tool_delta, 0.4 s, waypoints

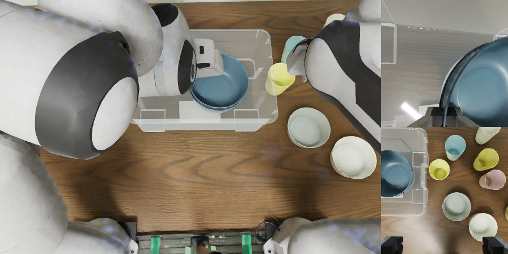R 287 569 300, 1 100 -1, 100 -1 2, 78. L 6 796 406, 20 98 0, 98 -20 2, 3. Camera 891, 1 95 32, 100 -1 0

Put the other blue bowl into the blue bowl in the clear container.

L500500490500500500528
